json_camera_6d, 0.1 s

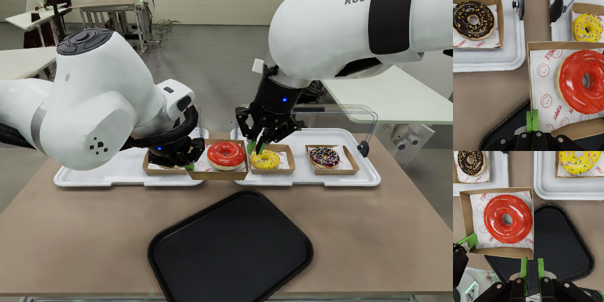R 62 -8 555, -24 72 66, 97 17 18, 16. L -87 36 594, 25 49 83, 96 -22 -16, 2. Camera 566, 1 -78 -62
{"right": {"position": [0.062, -0.008, 0.555], "rotation": [-0.018, -0.678, 0.734, 0.970, 0.166, 0.177], "gripper": 0.016}, "left": {"position": [-0.087, 0.036, 0.594], "rotation": [-0.108, -0.841, 0.530, 0.962, -0.223, -0.160], "gripper": 0.002}}

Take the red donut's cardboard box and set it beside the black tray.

{"right": {"position": [0.062, -0.008, 0.554], "rotation": [-0.018, -0.678, 0.735, 0.970, 0.168, 0.178], "gripper": 0.016}, "left": {"position": [-0.088, 0.032, 0.595], "rotation": [-0.113, -0.844, 0.525, 0.962, -0.226, -0.156], "gripper": 0.000}}
